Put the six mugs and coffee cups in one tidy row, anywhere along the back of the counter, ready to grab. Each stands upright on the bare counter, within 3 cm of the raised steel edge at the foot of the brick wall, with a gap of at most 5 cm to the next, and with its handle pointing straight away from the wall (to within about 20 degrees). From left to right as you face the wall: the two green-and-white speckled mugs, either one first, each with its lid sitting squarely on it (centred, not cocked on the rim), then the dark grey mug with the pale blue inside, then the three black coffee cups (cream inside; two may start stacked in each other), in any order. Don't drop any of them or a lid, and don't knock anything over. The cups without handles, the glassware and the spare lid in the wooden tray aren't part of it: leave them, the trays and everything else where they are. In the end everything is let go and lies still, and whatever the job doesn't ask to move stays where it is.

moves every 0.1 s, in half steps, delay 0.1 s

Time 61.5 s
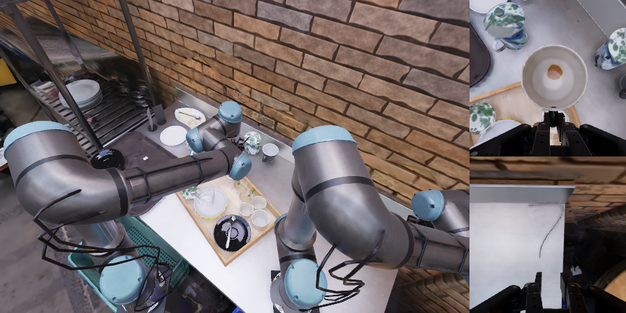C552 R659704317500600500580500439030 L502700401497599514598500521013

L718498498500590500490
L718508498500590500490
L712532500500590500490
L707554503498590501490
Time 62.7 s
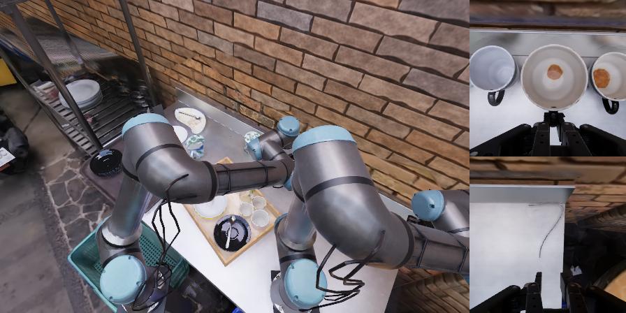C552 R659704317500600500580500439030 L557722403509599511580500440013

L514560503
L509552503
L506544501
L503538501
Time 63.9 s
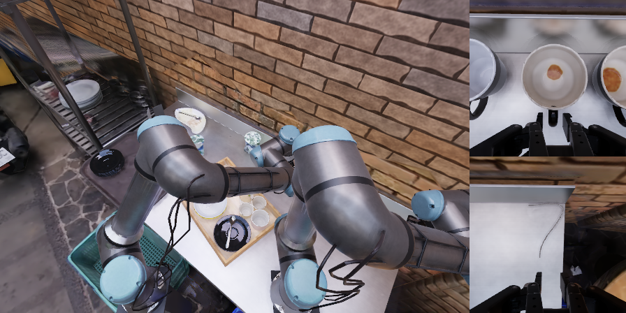C552 R659704317500600500580500439030 L559731404509599511580500440034

hold
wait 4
L496474498
L491452497
L471424496
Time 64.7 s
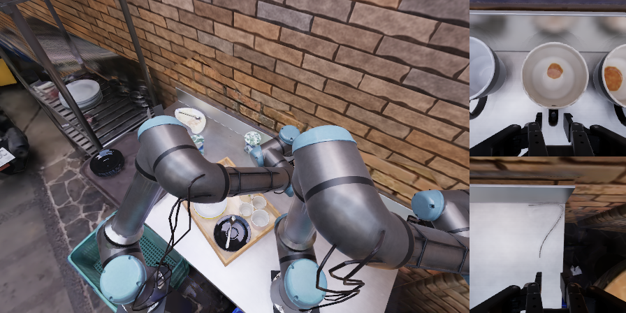C552 R659704317500600500580500439030 L558731403508599510580500440034

L451402499
L408402506503494498500
L371408512505488497500
L336424521507480496500
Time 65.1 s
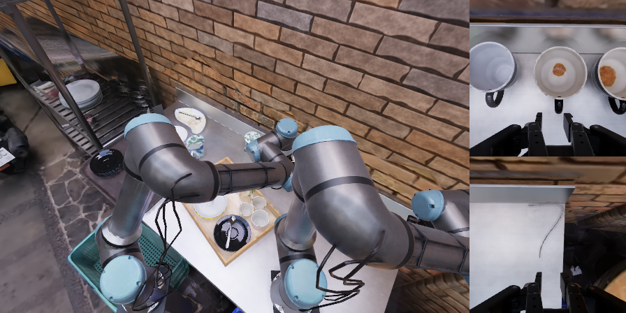C552 R659704317500600500580500439030 L551720404509599511580500440034

L313440530508474494500
L300452533510470493500
L292460534512468492500
L287466535513466494500
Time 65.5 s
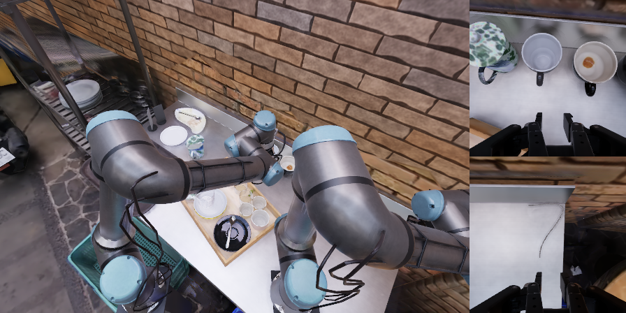C552 R659704317500600500580500439030 L526712408509598516587500451034

L285468536513466494500
L285468536513466494500
L284468537514466496500
L284468537514464496500
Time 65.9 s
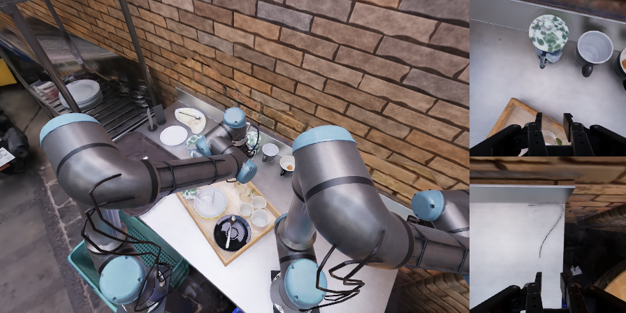C552 R659704317500600500580500439030 L503709412509597522592500462034

L284468537512464497500
L287470535512466497500
L289470534512466497500
L307482531512470497500
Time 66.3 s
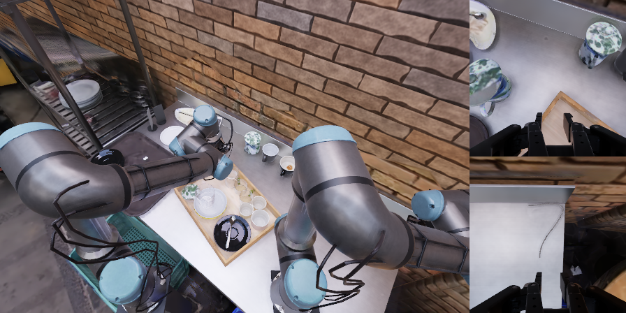C552 R659704317500600500580500439030 L477706416507596528597500476034

L322494528512472499500
L359518523509476499500
L390538516509480499500
L427536510506486498500
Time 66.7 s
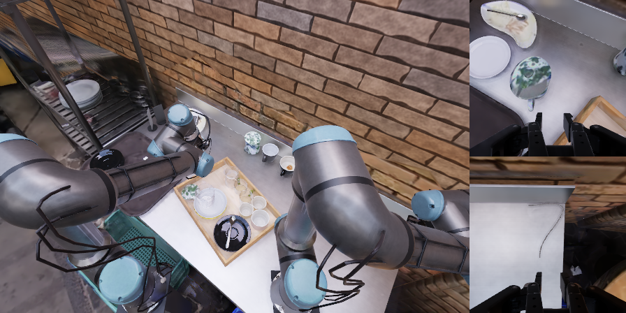C552 R659704317500600500580500439030 L457706420504594533599500487034

L457530505504492499500
L478518503
L488510501
L494504502
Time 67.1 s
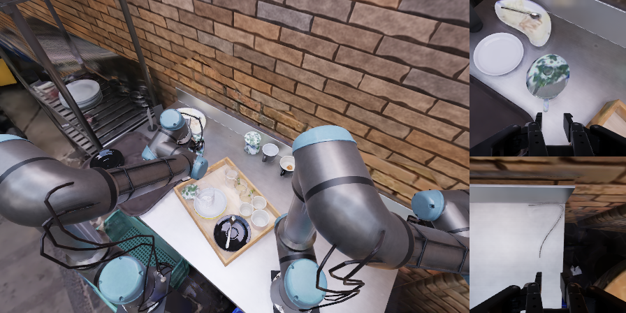C552 R659704317500600500580500439030 L452709421504594534600500490034

L497502499
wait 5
L499526510498504501500
L496552519498508501500
L495578532498512501500
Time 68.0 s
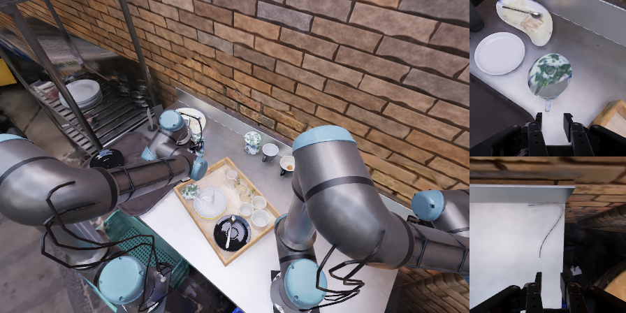C552 R659704317500600500580500439030 L452711421503594534599500490034

L494596538498514501500
L496596537498510501500
L499590534500508500500
L500574529
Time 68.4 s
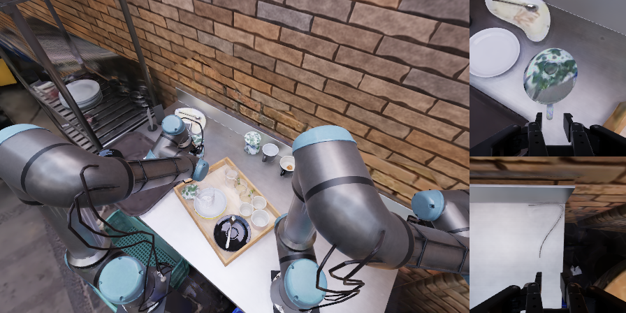C552 R659704317500600500580500439030 L451722425504594533599501485034

L501562523
L502544518500500500466
L502532513500500500466
L501520509500500500466
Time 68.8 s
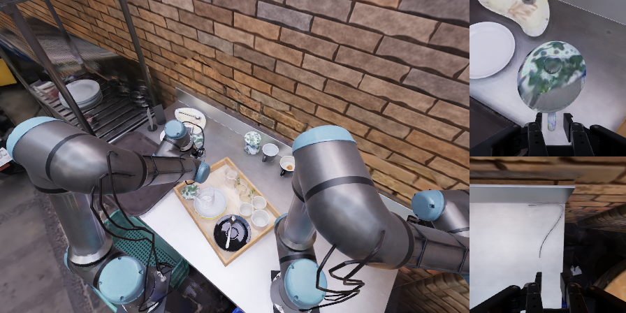C552 R659704317500600500580500439030 L451729428505594534599501484029

L499512506
L501506504500500500476
L499502503500500500490
L500488500500500500490
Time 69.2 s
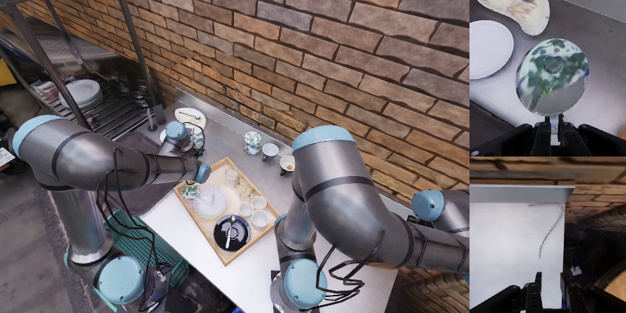C552 R659704317500600500580500439030 L452730428505594534599501484011

L500474500500500500490
L500450500
L501424502
L501402502
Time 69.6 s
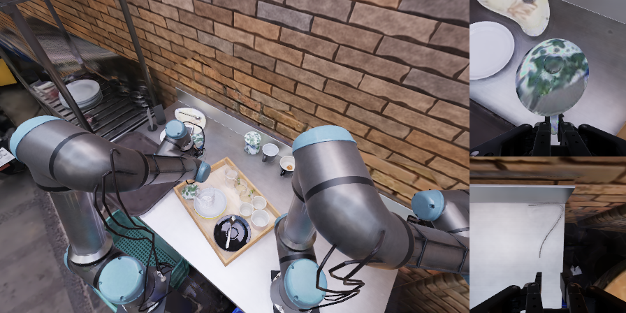C552 R659704317500600500580500439030 L451727428505594533599501484011

L501388502
L498410501
L498434501
L500460500
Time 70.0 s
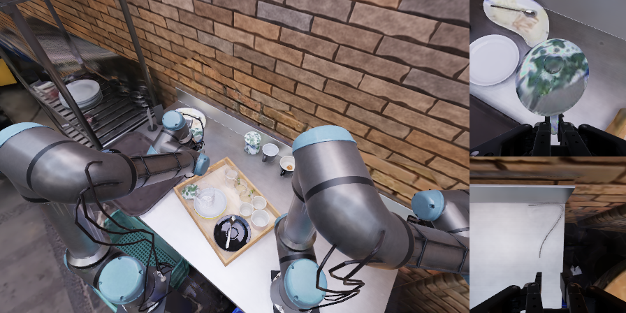C552 R659704317500600500580500439030 L451715428505594534599501484011

L500478500
L501488502
L501492502
L501494502
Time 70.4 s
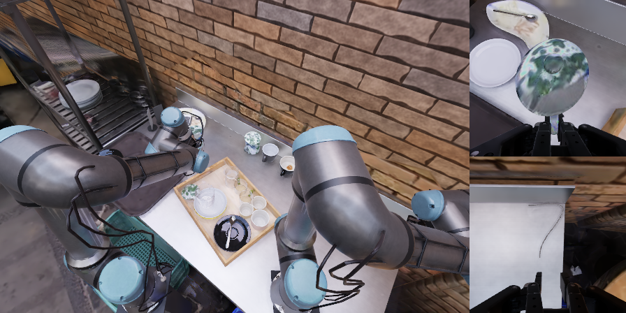C552 R659704317500600500580500439030 L451713428505594534599501484011

hold
hold
hold
hold
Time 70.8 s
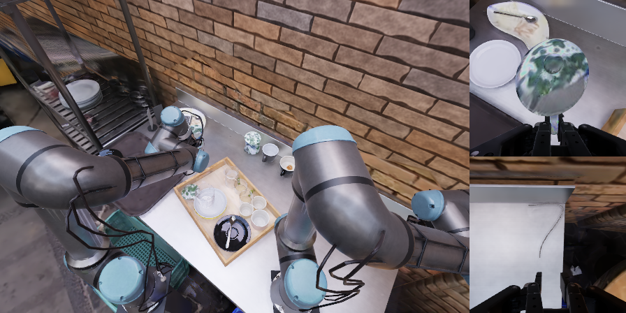C552 R659704317500600500580500439030 L452712429505594534599501484011

hold
L520504508499502498490
L539508519499506498490
L570512532499520498490
L594518543500532500490
L623524557500550500490
L645532569500562500490
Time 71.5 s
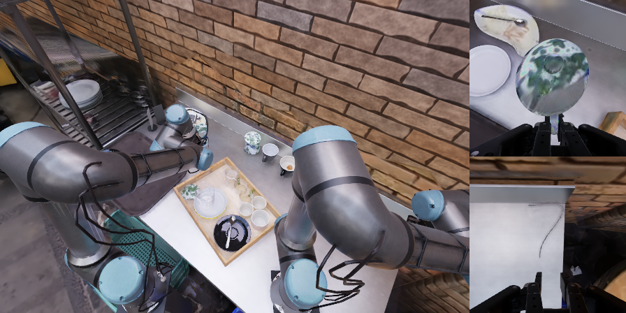C552 R659704317500600500580500439030 L460714433508594533597500475011

L653540573500568500490
L652546576499570498490
L636548570499556498490
L620550564500542500490
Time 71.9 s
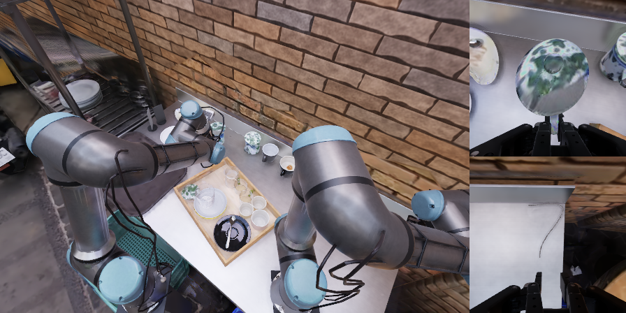C552 R659704317500600500580500439030 L478718442517594530586500450011

L597550555498528501490
L580550547498516501490
L563546540498508501490
L550544534
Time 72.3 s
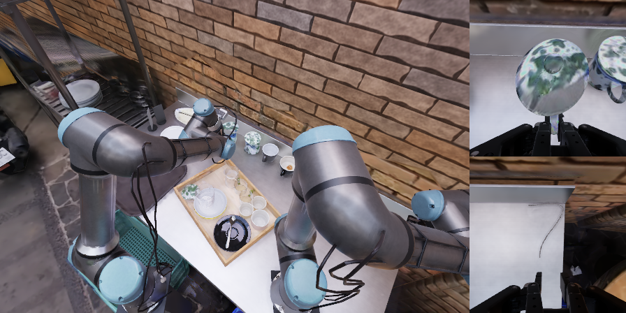C552 R659704317500600500580500439030 L490723448520594527580500440011

L537540526
L529536522
L521530517
L517528515
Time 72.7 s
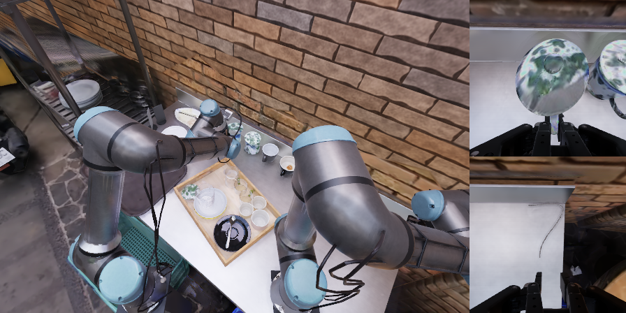C552 R659704317500600500580500439030 L494728452520594527580500440011

L511520509
L507514507
L505508504500500500523
L501504502500500500523
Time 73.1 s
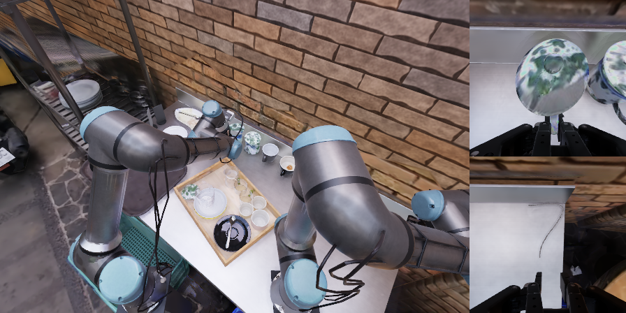C552 R659704317500600500580500439030 L495730453520594527580500440011

L501502502500500500523
L500502500500500500523
L500502500500500500518
hold
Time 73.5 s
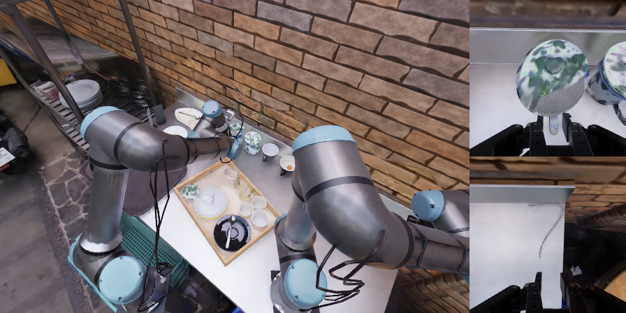C552 R659704317500600500580500439030 L495730453520594527580500440034

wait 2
L496482493
L492464488
L487440480
L480420475
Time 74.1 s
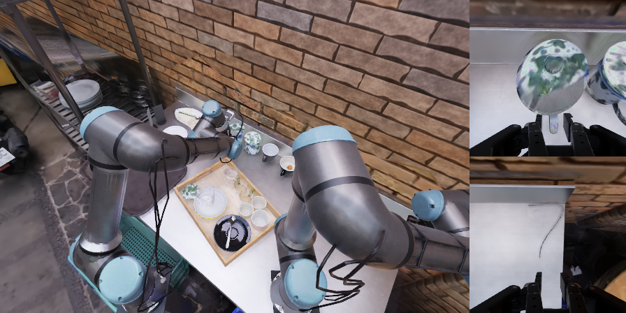C552 R659704317500600500580500439030 L495727452520594527580500440034

L476402468
L470388462
L469386461
L468386459
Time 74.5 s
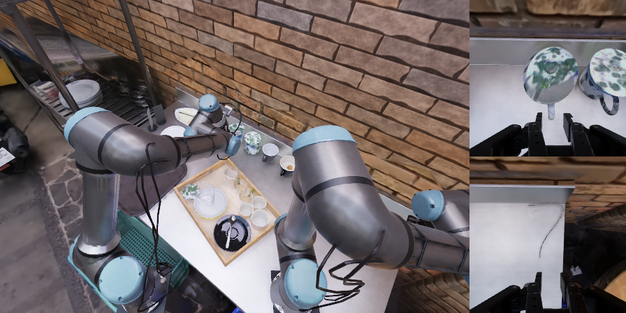C552 R659704317500600500580500439030 L492716449520594527580500440034

L470398462
L471408464
L479434473
L485456481
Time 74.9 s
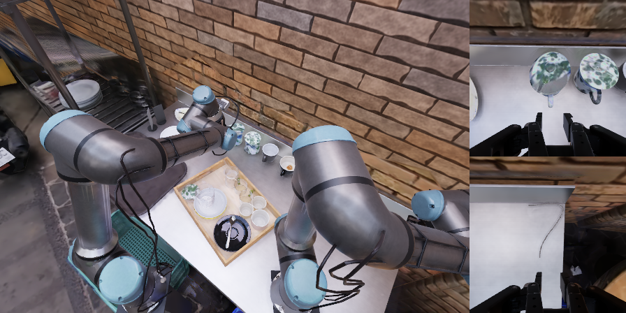C552 R659704317500600500580500439030 L489705444520594527580500440034

L492474488
L496486493
L498492497
hold
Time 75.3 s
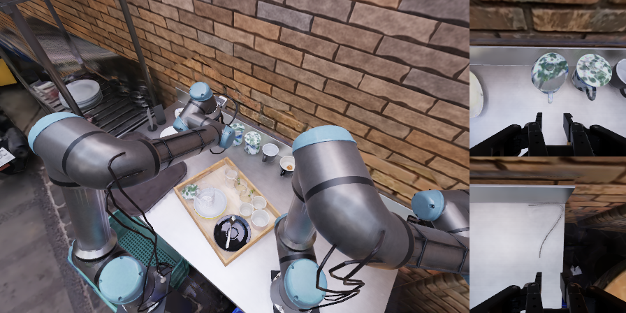C552 R659704317500600500580500439030 L488701443520594527580500440034

hold
L501504502
L501504502
L501504502
L501504502
L501504502
hold
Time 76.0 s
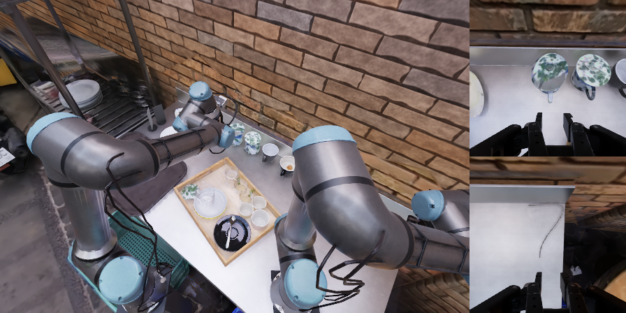C552 R659704317500600500580500439030 L488701443521594527580500440034

hold
hold
hold
hold
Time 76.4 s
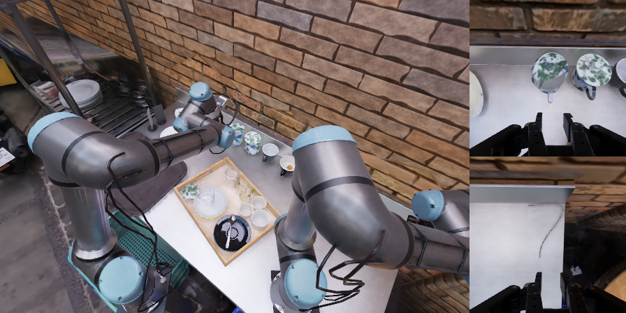C552 R659704317500600500580500439030 L488701443520594527580500440034

hold
hold
hold
hold
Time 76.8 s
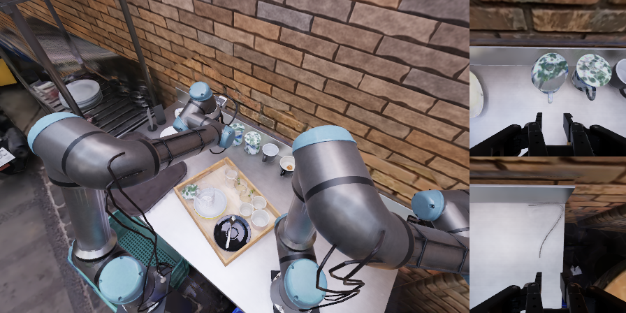C552 R659704317500600500580500439030 L488701443520594527580500440034

hold
hold
hold
hold
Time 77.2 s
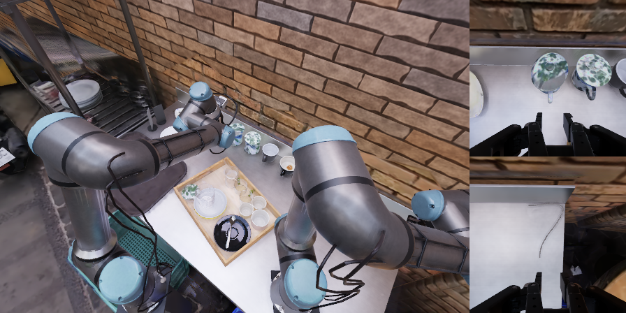C552 R659704317500600500580500439030 L488701443520594527580500440034

hold
hold
hold
hold
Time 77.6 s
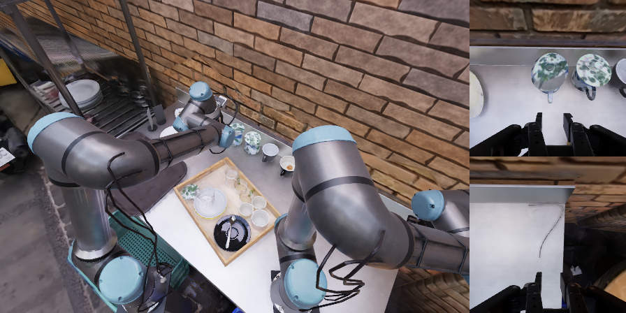C552 R659704317500600500580500439030 L488701443520594527580500440034

done
